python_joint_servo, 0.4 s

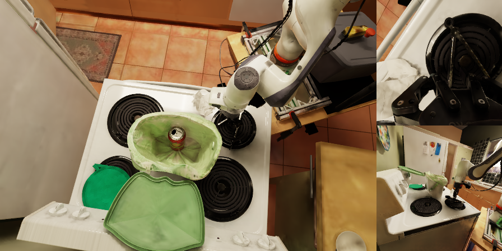R joints 0 -10 31 -149 7 143 11, 375 215 31, 1 0 -100, -24 97 0, 46. Camera 624 474 961, -9 -29 -95, -95 31 0
arm.servo_j([-0.002, -0.183, 0.534, -2.608, 0.122, 2.492, 0.187])
arm.gripper.move(0.046)

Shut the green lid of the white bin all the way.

arm.servo_j([0.024, -0.295, 0.575, -2.525, 0.090, 2.336, 0.278])
